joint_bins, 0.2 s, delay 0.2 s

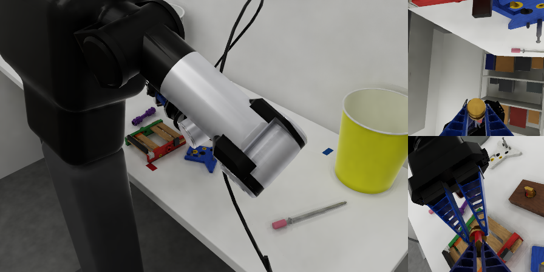R joints -17 -66 61 -131 -16 12 -36, 243 -14 158, 39 81 -43, 65 -58 -50, 7. L joints -28 25 -18 -77 96 95 -1, 251 10 146, -39 -81 -43, 92 -39 -10, 20. Camera -364 -746 822, 54 56 -62, 72 -70 -1

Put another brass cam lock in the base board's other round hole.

128 128 128 128 128 128 128 0 128 128 128 128 128 128 128 81
